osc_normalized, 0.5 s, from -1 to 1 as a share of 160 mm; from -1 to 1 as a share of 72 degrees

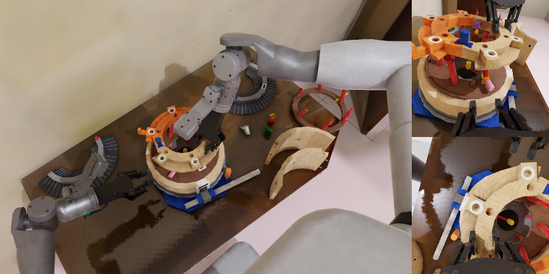R 407 -177 198, -9 41 -91, 98 21 0, 24. L 458 -15 141, -15 -93 -32, -97 7 24, 31. Camera 130 48 901, 37 -31 -88, -65 -76 0

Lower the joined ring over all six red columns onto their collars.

[0.008, -0.013, -0.045, -0.001, -0.006, 0.017, 0.70, 0.003, 0.001, 0.001, 0.000, 0.002, 0.001, 0.16]
